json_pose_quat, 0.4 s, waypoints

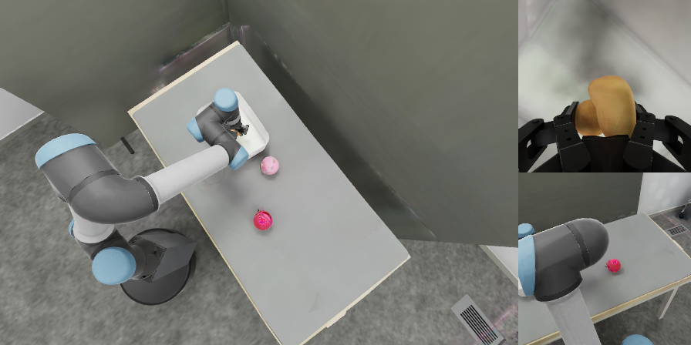R 622 -141 46, 0 1 -100, -8 100 1, 56. Camera 281 -394 1115, 19 8 -98, 37 -93 0
{"arm": {"position": [0.622, -0.141, 0.046], "rotation": [0.002, -0.041, 0.999, 0.003], "gripper": 0.056}}

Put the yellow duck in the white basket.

{"arm": {"position": [0.622, -0.141, 0.028], "rotation": [0.002, -0.042, 0.999, 0.002], "gripper": 0.016}}
